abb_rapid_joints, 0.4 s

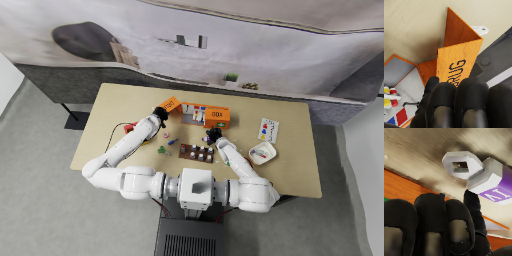R joints -82 -62 48 -87 -74 5 8, 447 -72 14, -3 29 -96, -99 -11 -1, 49, tips -53 -133 188, -35 -193 191, -25 -129 97, -21 -133 86, 2 -125 79. L joints 75 -33 -56 -112 64 3 -34, 476 248 165, 7 -1 -100, 100 -5 7, 67, tips -62 106 201, -36 189 202, -20 121 109, -9 124 99, 0 122 84. Camera -181 10 1372, 46 3 -89, 10 -100 1
T_ROB_R: MoveAbsJ [-81.6,-61.9,48.4,-87.3,-74.0,4.9,7.9], vmax, fine, tool0;
T_ROB_R: g_MoveTo 49.4;
T_ROB_R: Set_thumb [-53.3,-133.1,187.6];
T_ROB_R: Set_index [-35.0,-193.0,190.7];
T_ROB_R: Set_middle [-25.4,-128.9,97.4];
T_ROB_R: Set_ring [-20.9,-133.5,86.4];
T_ROB_R: Set_little [2.0,-124.6,79.2];
T_ROB_L: MoveAbsJ [74.7,-32.7,-55.8,-112.3,63.6,3.1,-34.3], vmax, fine, tool0;
T_ROB_L: g_MoveTo 67.2;
T_ROB_L: Set_thumb [-61.9,106.1,200.8];
T_ROB_L: Set_index [-35.9,188.6,202.4];
T_ROB_L: Set_middle [-20.4,121.2,109.5];
T_ROB_L: Set_ring [-8.7,123.6,99.0];
T_ROB_L: Set_little [-0.5,121.5,84.3];

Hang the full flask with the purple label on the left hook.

T_ROB_R: MoveAbsJ [-81.5,-62.2,48.2,-86.6,-74.2,4.9,7.4], vmax, fine, tool0;
T_ROB_R: g_MoveTo 0.0;
T_ROB_R: Set_thumb [-41.0,-141.6,186.7];
T_ROB_R: Set_index [-23.8,-178.2,186.2];
T_ROB_R: Set_little [2.1,-124.6,79.3];
T_ROB_L: g_MoveTo 68.3;
T_ROB_L: Set_thumb [-61.4,106.2,200.9];
T_ROB_L: Set_index [-35.7,188.3,202.3];
